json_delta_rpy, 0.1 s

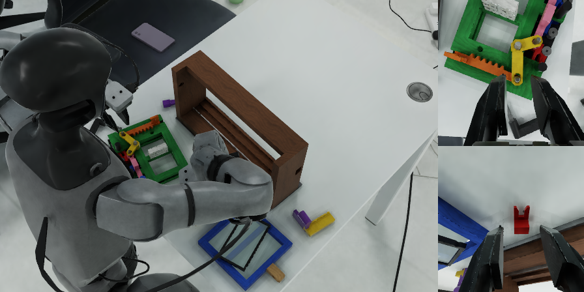R 260 -101 20, 20 -16 -97, 62 78 0, 36. L 186 164 72, 2 -49 -87, -100 -4 0, 24. Camera -168 -475 1054, 40 38 -84, 69 -72 0

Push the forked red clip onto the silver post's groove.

{"right": {"position": {"x": 0.3, "y": 0.1, "z": -0.9}, "grip": 0.46}, "left": {"grip": 0.31}}
